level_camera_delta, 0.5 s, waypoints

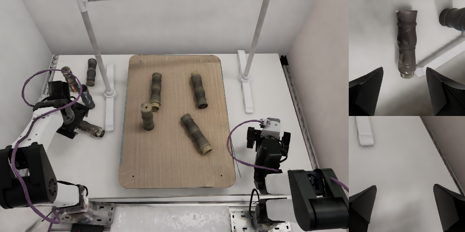R 366 882 420, 37 28 89, 92 -26 -30, 89. L -347 858 458, -25 89 38, 39 -27 88, 67. Camera 961, 1 87 50, 100 -1 0

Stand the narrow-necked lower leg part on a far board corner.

R500500500 L506502498498501497499
